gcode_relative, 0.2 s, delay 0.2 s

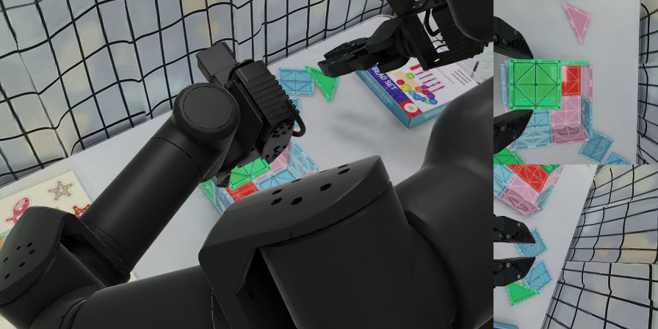R 493 -203 159, 70 32 -64, 42 -91 1, 21. L 406 38 116, 32 -11 -94, -5 -99 10, 74. Camera -108 381 872, 53 -36 -77, -56 -83 0

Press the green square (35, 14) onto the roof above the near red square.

T1 G91 G1 X0.0 Y0.0 Z0.0 A0.0 B0.0 C0.0 S21.7
T2 G91 G1 X-1.5 Y-1.1 Z-5.2 A0.1 B-0.3 C0.6 S64.0
